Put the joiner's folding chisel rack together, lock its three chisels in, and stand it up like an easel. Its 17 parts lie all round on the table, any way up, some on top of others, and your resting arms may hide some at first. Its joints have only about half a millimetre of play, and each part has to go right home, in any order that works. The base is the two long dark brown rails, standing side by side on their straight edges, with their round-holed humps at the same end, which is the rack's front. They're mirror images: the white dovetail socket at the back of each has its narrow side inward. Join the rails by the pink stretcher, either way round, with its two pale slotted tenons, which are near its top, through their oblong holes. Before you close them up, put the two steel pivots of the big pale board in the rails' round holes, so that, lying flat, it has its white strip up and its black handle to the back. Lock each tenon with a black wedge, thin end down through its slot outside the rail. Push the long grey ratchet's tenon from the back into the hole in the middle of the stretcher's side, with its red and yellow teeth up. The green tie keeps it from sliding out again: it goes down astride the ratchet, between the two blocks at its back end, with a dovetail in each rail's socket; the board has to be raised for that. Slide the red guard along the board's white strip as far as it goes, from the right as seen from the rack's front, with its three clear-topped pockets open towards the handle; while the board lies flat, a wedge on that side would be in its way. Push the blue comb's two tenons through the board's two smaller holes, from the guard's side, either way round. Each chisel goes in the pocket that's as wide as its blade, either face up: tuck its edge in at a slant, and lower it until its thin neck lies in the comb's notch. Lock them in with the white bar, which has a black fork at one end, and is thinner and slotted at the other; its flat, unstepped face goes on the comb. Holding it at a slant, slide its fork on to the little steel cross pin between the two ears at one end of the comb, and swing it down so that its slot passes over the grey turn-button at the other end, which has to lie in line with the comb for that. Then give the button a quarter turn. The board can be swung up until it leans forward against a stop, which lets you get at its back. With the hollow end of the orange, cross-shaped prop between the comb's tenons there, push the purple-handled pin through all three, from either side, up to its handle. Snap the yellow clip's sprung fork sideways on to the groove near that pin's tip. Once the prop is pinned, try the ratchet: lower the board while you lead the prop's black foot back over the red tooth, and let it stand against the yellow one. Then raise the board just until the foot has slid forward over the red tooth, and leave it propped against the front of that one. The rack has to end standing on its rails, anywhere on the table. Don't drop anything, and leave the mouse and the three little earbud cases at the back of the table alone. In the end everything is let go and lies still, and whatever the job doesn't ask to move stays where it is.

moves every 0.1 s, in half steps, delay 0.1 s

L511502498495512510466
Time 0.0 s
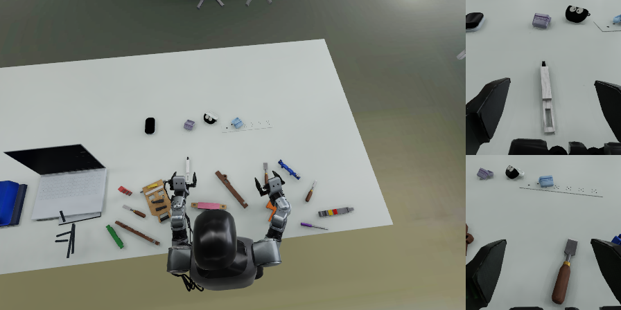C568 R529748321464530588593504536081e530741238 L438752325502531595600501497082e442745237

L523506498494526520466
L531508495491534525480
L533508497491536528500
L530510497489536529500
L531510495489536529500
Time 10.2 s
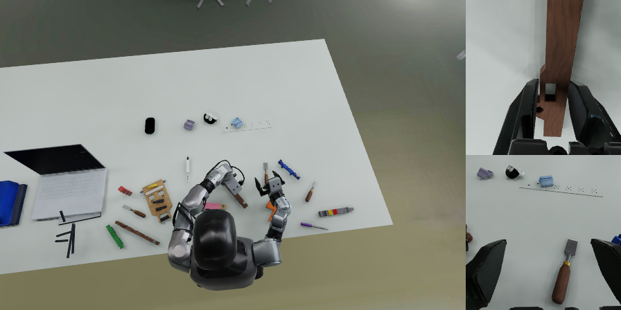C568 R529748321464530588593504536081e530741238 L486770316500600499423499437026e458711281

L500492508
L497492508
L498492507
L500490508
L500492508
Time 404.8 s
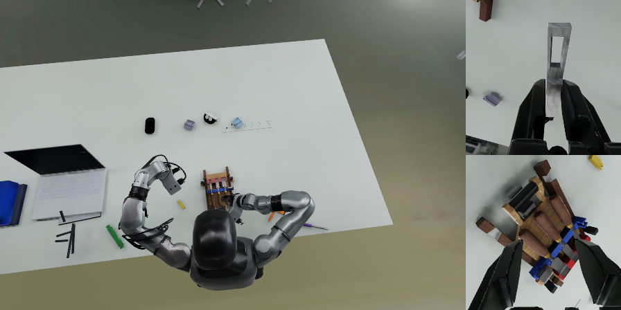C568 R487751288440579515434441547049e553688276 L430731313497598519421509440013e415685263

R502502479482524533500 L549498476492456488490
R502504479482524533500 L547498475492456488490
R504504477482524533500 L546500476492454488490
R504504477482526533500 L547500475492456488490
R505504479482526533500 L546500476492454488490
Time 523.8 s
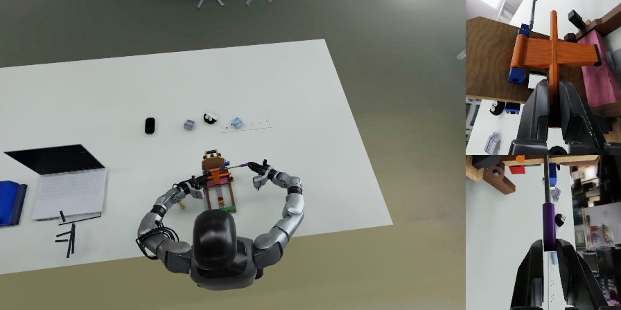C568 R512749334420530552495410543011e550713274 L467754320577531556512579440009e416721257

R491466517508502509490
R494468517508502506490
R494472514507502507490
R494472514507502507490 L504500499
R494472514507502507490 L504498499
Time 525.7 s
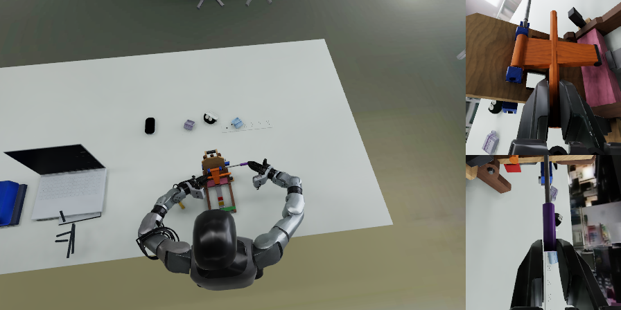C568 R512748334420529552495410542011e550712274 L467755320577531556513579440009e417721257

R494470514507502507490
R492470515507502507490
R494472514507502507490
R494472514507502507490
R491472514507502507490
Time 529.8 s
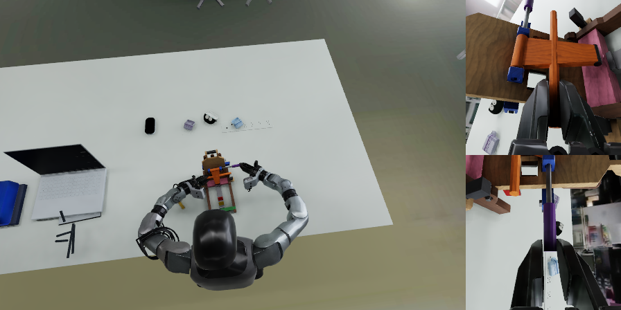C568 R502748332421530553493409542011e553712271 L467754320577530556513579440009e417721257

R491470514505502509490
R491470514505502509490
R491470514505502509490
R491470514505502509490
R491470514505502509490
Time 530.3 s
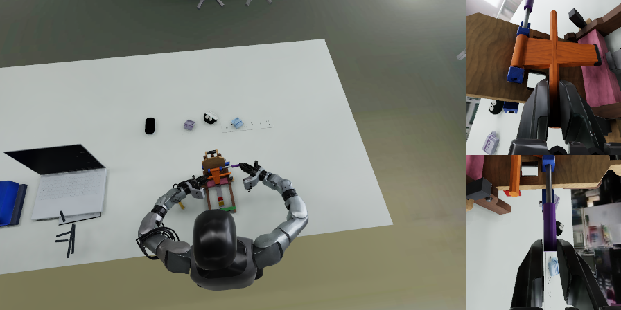C568 R502748332421531553493410542011e553712271 L467754320577530556513579440009e417721257

R491470514505502509490
R491470514505502509490
R487470512507502507506
R481472509507502507500
R477474508507500507500
R476476504504500507500
R474478502504498507500
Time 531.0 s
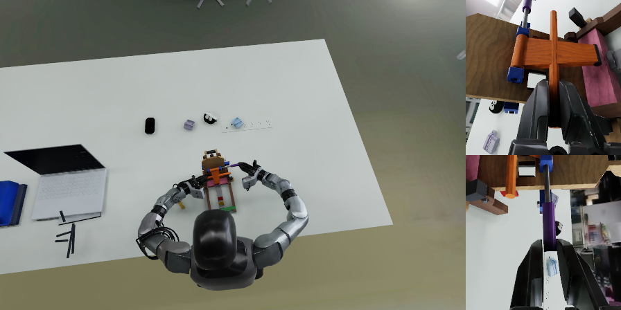C568 R501747333422530554494409542012e553713271 L467754320577531557513579440009e416721257

R472478499504498507500
R472478499505498506500
R468478498505498506500
R465476495504496507500
R463476493504494507500
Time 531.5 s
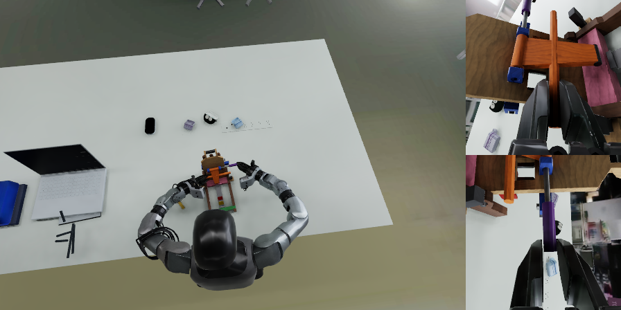C568 R499748333424531557493409541012e554713270 L466754320576531557513579440009e416721257

R461476490504492507500 L503500497
R458476490505492509500 L503500497
R461476490504492510500 L503500497
R464476490504490510500 L506500497
R469476491504490510500 L506500497
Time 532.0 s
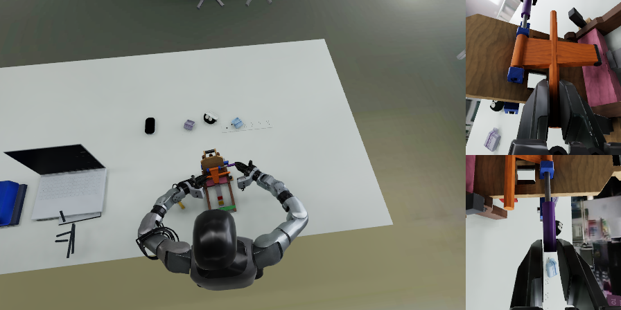C568 R497748333425532558493409541012e553713270 L466754321576530557513579440009e416721257

R472476491504490510500 L506500497
R472474491505490509500 L506500497
R473476492505490509500 L504500499
R473476492505492509500 L506500497
R473476492505492509500 L506500497
R472474491505490509500 L504500499
R473474492505490509500 L504500499
R473476492505490509500 L506500497
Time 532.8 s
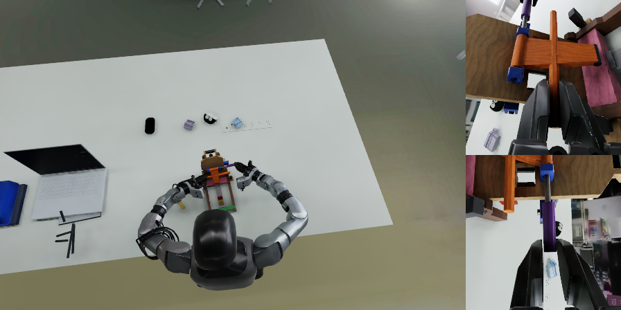C568 R496748333425532558493409541012e553713270 L466754320576530557513579440009e416721257

R473476492505490509500 L504500499
R475476494505492509500 L503500497
R473476492505490509500 L503500497
R479476492504494507500 L504500499
R483478494504498507500 L504500499
R486478494503500506500
R490480495503502506500
R496480498504504504500
R499482501504504504500
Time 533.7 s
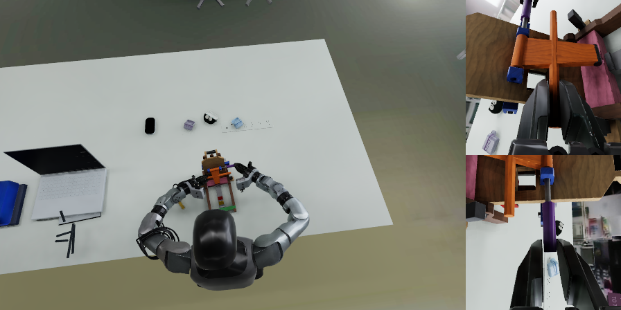C568 R496748331426532559494409542012e554713269 L467754320577530556513579440009e417721257

R496482504504502504500
R494482505504502504500
R491482505504500504500
R487482504504500504500
R483482502504498504500
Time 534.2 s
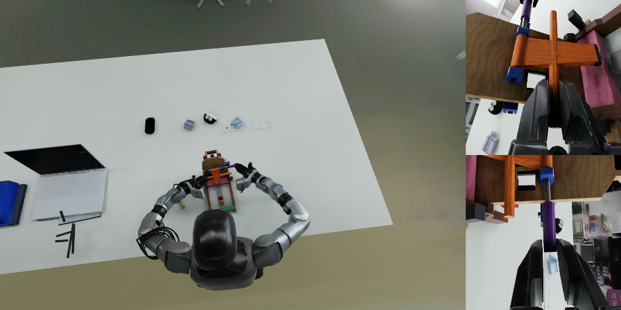C568 R497748331427532560495409542012e555713269 L467754320577530556513579440009e417721257

R480482502504498504500
R477482499505498506500
R476482498505498506500
R480480499507498504500
R483482499506496503500
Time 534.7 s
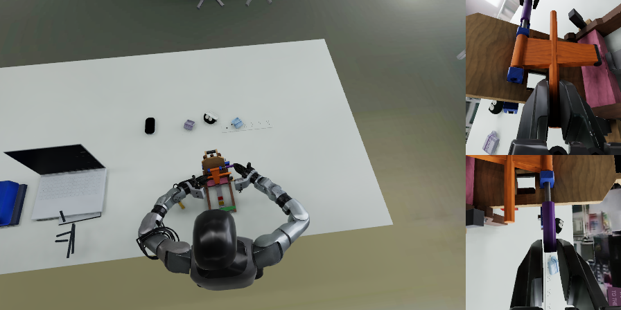C568 R495748331428533562495409542012e555714269 L467754320577530556513579440009e417721257

R483482499504494504500
R484482498504494504500
R484482498505494506500
R483480499505496506500
R486480500505496506500
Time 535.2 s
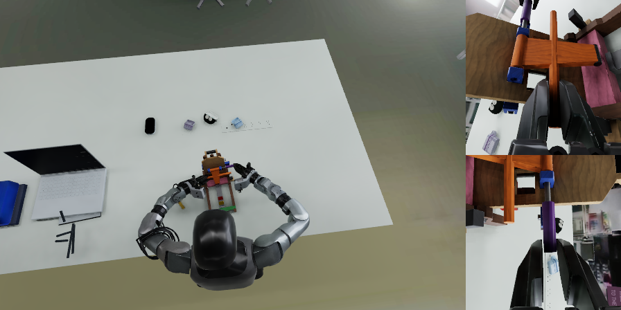C568 R495748331428533562495409542012e555714269 L467754320577530556513579440009e417721257

R486480500504496504500
R486482500504494504500
R486482500505494506500
R486482500505494506500
R484480501505496506500
R486480500504496504500
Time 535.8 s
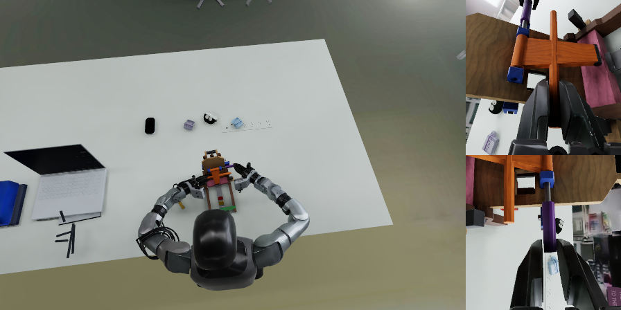C568 R495748331428533561495410542012e555714269 L467754320577530556513579440009e417721257

R484480501504496504500
R489484497507496504500
R494486497508498506500
R492486494508498506500
R492486494507500504500
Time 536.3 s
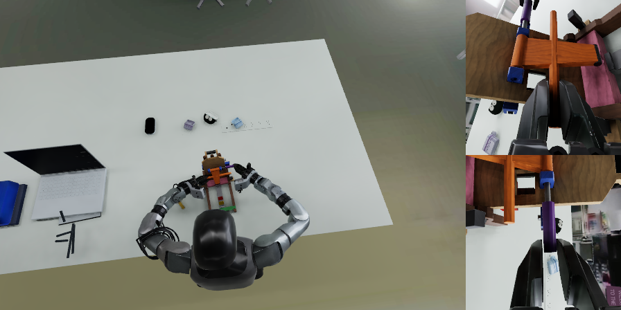C568 R495748331428531562496409541012e555714268 L467754320577530556512579440009e417721257

R485486495506498503500
R479486495506496503500
R473486495504496504500
R472486493504496504500
R468486492504494504500
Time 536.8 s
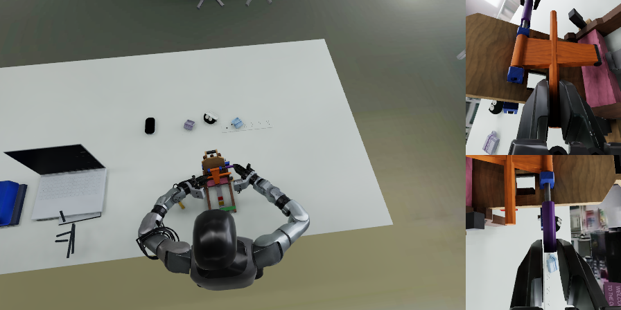C568 R494748331430531564497409541012e555715268 L467754320577530556513579440009e417721257

R468486492504494504500
R473486492504494504500
R480484494504494502500
R483484494504494502500
R485486495504494502500
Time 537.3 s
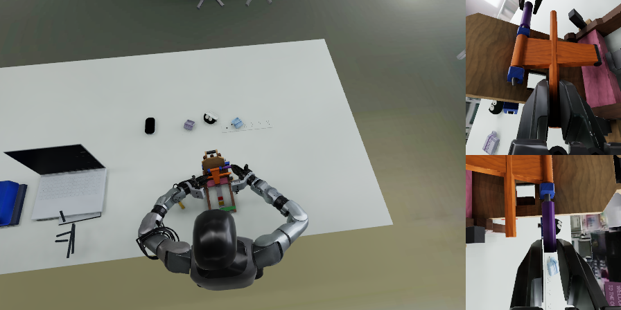C568 R492748330430531564498409541012e554716268 L467754320577530556513579440009e417721257

R483484497504492504500
R483486497504492504500
R483486497504494504500
R485486495506494503500
R485484495506494503500
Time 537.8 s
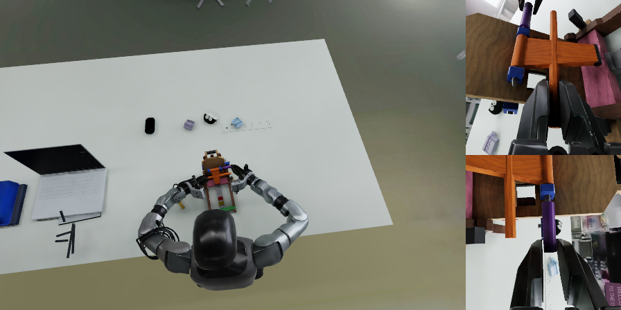C568 R492748330429531564498409541012e554715268 L467754320577530556513579440009e417721257

R485484495506494503500
R486486497506494503500
R486486497506494503500
R486486497504494504500
R483486494504494504500
R482486492504494504500
R478486491506496503500
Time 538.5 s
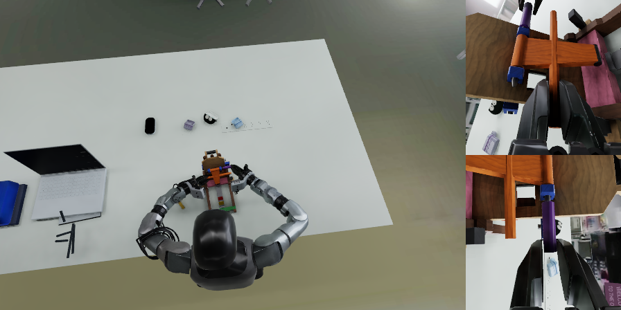C568 R492748330429531564497409541012e554716268 L467754320577530556513579440009e417721257

R476486489506496503500
R475486488506494503500
R474486486505492506500
R474486486505492506500
R474486486504492504500
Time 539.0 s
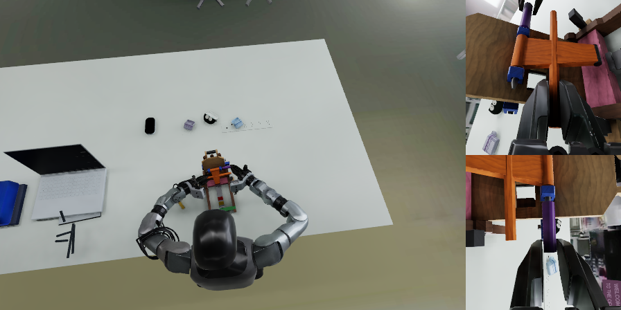C568 R492748330431530566498408540012e554716268 L467754320577530556513579440009e417721257

R475486488503492506500
R475486488503490506500
R475486488503490506500
R475486488503490506500
R478486488503490506500
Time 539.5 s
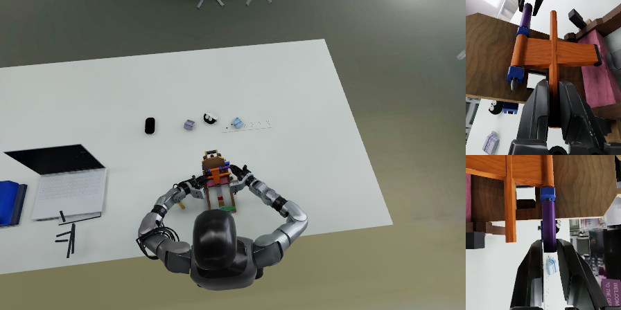C568 R491748330431530566498408540012e554716268 L467754320577530556513579440009e417721257

R478486488504490504500
R478486488504490504500
R478486488504490504500
R478486488503490506500
R478486488503490506500
R478486488504490504500
R479486489504490504500
R478486488504490504500
R478486488503490506500
R478488491504490504500
R478490491504490504500
R479490492503492503500
R480492494503492503500
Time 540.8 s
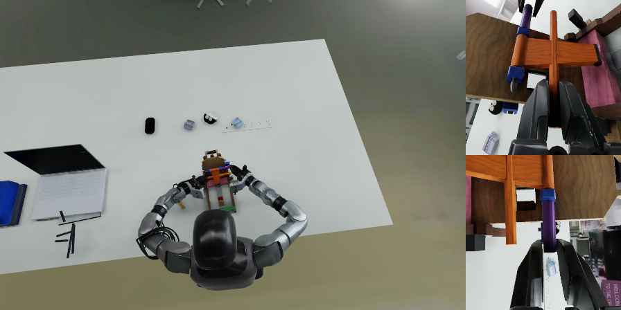C568 R491748330430530565498408540012e553716268 L467754320577530556512579440009e417721257

R482492492503492503500
R482492492503492503500
R483490494503492503500
R485490492503492503500
R485490492503492503500
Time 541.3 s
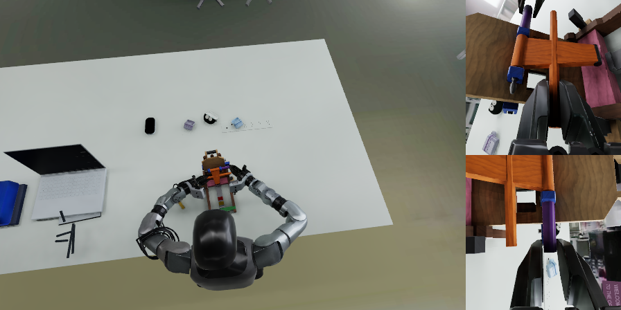C568 R491748330430529565498408540012e553717268 L467754320577530556512579440009e417721257

R483490491503494503500
R483490491503494503500
R485490492503494503500
R485490492503492503500
R485490492503492503500
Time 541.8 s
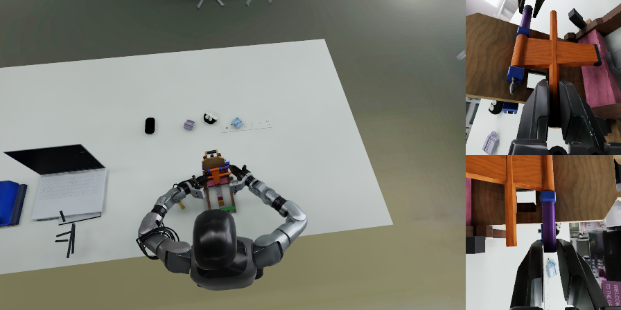C568 R491748330430529565498408540012e553717268 L467754320577530556513579440009e417721257

R485490492503492503500
R485490492503494503500
R483490494503494503500
R485490492503494503500
R485490492503494503500
R490494495501496501490 L500500500499500499514
R496498498500498500490 L500500500499500499506
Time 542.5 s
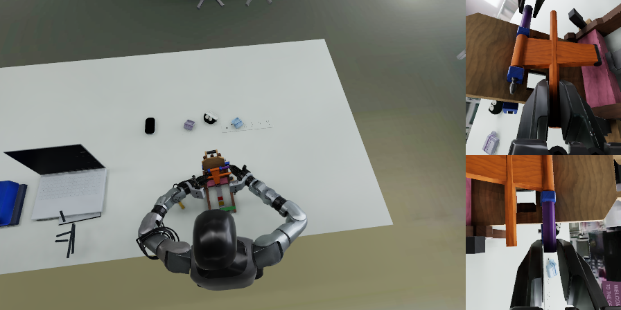C568 R491748330430529565498408539011e553717268 L467754320577530556513579440010e416720256

R496498498 L481492485
R496498498 L458486473
R496498498 L449478463
R494496497 L449474463
R494496497 L453480462500502508500
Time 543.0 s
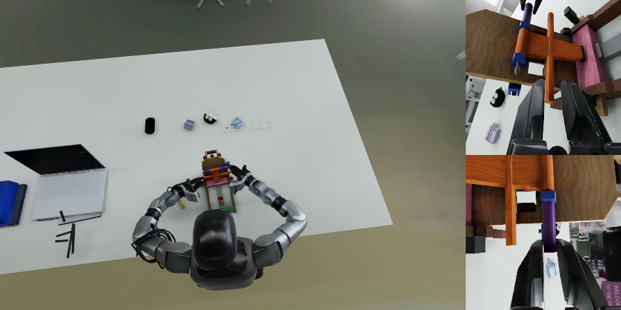C568 R491748330430529565498408540011e553717268 L459752314577531556512578439014e412716252

R494496497 L456486462499504517500
R496498498 L468500467495506527520
R496496498 L477512470490508536520
R496496498 L480520470489510544511
R494498497 L480524470489510546500
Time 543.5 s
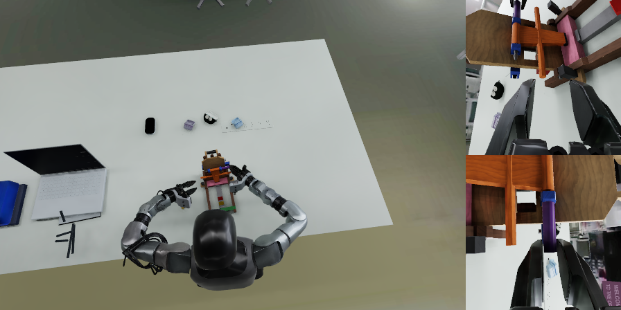C568 R491748330430529565498408540011e553717268 L452751308571548551494577437033e408708247

R496498498 L477526470487508545500
R496496498 L475526471487508545500
R496496498 L475526471489508546500
R496498498 L474526469489510546500
R496498498 L471524469489508546500
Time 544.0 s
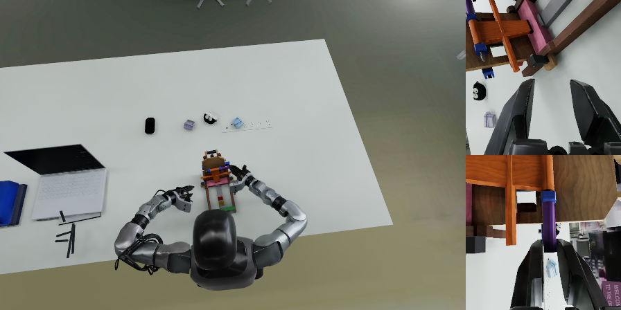C568 R491748330430529565498408540011e553717268 L448755302555572542466565432033e406701245

R496496498 L470524471489508546500
R496496498 L470522471490508548500
R494498497 L468522472490508548500
R496498498 L467522474490508548500
R496496498 L467520474490506548500
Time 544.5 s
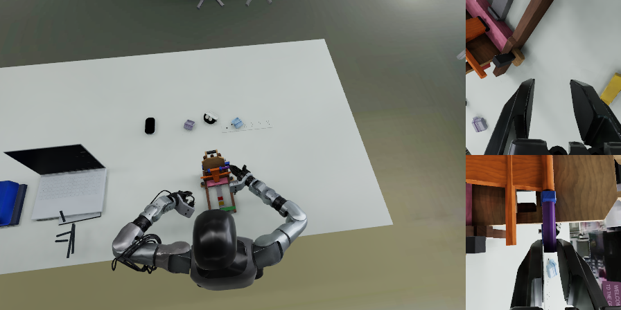C568 R491748330430529565498408540011e553717268 L444759296531589532442545432033e406699245

R496496498 L468520472490508548500
R494498497 L468520472490508548500e501520504
R496498498 L470518476492508544500e503524506
R496496498 L471510484495506538500
R494496497 L473504492499504534500
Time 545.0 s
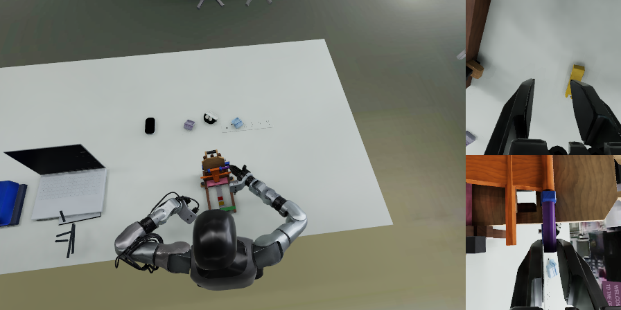C568 R491748330430529565498408540011e553717268 L440763290507597523428521433033e406702246

R496496498 L482504492499502523500
R496496498 L483506491498502518500
R496496498 L482506490497502520500
R496496498 L482508487495504524500
R496496498 L482510487496504525500
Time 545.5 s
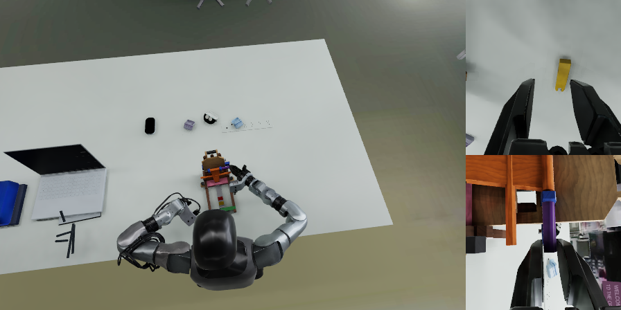C568 R491748330430530565498408540011e553716268 L437763287491597521424507436033e407704248

R496496498 L485506492498502518500
R496498498 L489504497500500511500
R496498498 L490502498
R496498498 L493502498
R496498498 L493500498
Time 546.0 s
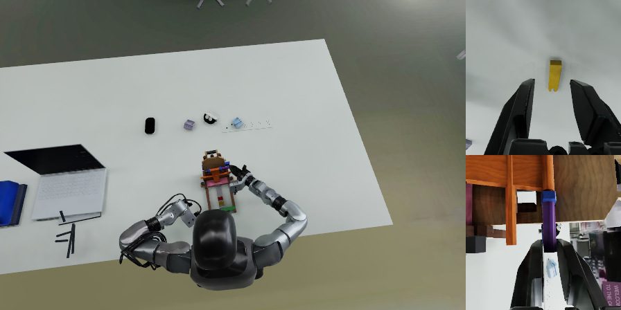C568 R491748330430530565498408540011e553716268 L436764287485597520423501436033e408706249

R496498498 L492500500
R496498498 L492502500
R496498498 L492502500
R496498498 L492502500
R496498498 L492502500
R496498498 L492502500
L492502500
L492500500
L492500500
L494502500
L496502498
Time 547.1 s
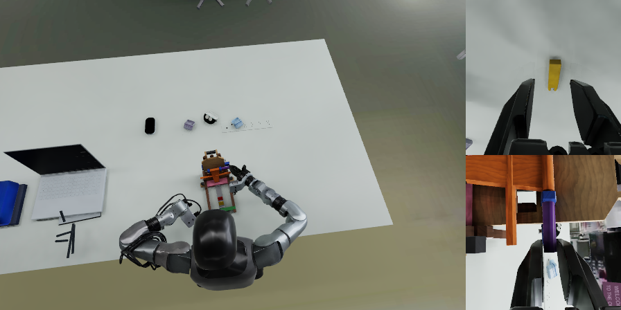C568 R490748330430530564498408540011e553717268 L436764287484597520423501436033e408706249

L496502498
hold
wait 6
L500512500
L500520500
L500524500500498500500
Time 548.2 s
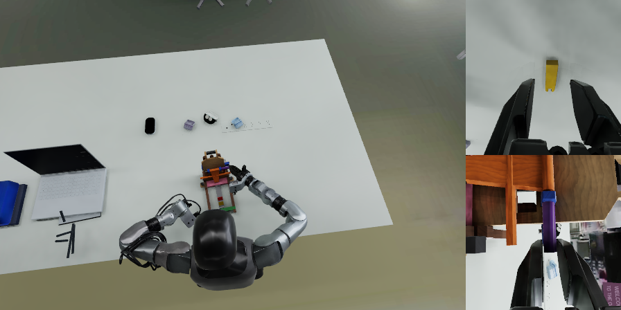C568 R490748330429530564498408540011e553717268 L435766286483597520423499436033e408706249

L501522501
L501514501
L501512501
L501512501
L503516503
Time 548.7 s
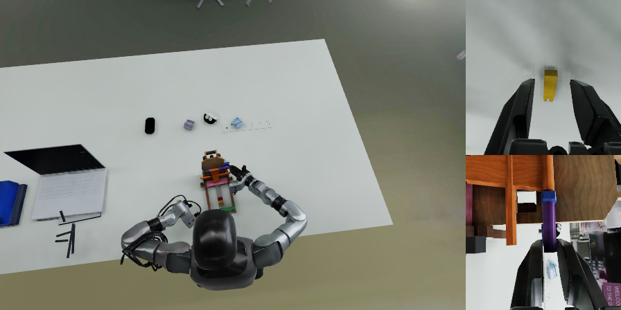C568 R490748330429530564498408540011e553717268 L434769286482596520424499435033e408709249

L504512502
L503506500
hold
hold
L504502499
